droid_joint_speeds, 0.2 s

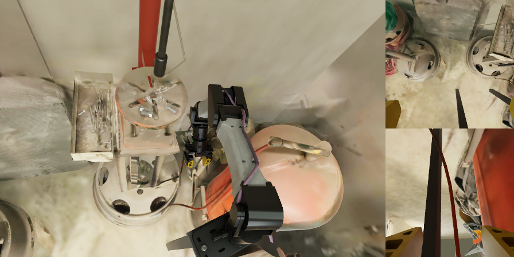R joints -23 200 129 -51 6 -8, 252 -353 -375, -52 11 -85, -23 -97 1, 49. L joints 13 78 99 -83 5 10, 280 278 316, 47 2 -88, 2 -100 -1, 94. Camera 48 -12 567, 33 -36 -87, -42 -88 21

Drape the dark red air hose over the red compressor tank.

[0.00, 0.02, 0.01, 0.00, -0.01, 0.00, 0.47, 0.00, 0.00, 0.00, 0.00, 0.00, 0.00, 0.00]
